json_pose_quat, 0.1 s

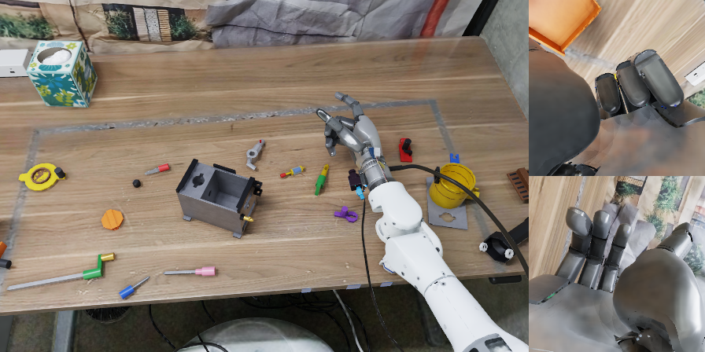R 663 -184 147, 63 60 49, 77 -45 -45, 95, tips -58 107 238, -54 229 237, -92 134 186, -105 129 162, -107 127 139. L 432 556 76, 6 18 -98, 97 -25 1, 95, tips -85 107 216, -88 224 216, -36 153 135, -15 154 131, 1 157 123. Camera 23 -17 876, 55 -3 -84, -5 -100 0
{"right": {"position": [0.663, -0.184, 0.147], "rotation": [0.522, -0.504, -0.056, -0.686], "gripper": 0.095, "thumb": [-0.058, 0.107, 0.238], "index": [-0.054, 0.229, 0.237], "middle": [-0.092, 0.134, 0.186], "ring": [-0.105, 0.129, 0.162], "little": [-0.107, 0.127, 0.139]}, "left": {"position": [0.432, 0.556, 0.076], "rotation": [0.054, -0.786, -0.610, -0.082], "gripper": 0.095, "thumb": [-0.085, 0.107, 0.216], "index": [-0.088, 0.224, 0.216], "middle": [-0.036, 0.153, 0.135], "ring": [-0.015, 0.154, 0.131], "little": [0.001, 0.157, 0.123]}}

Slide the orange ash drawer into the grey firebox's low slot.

{"left": {"position": [0.424, 0.559, 0.065], "rotation": [0.055, -0.786, -0.611, -0.079]}}
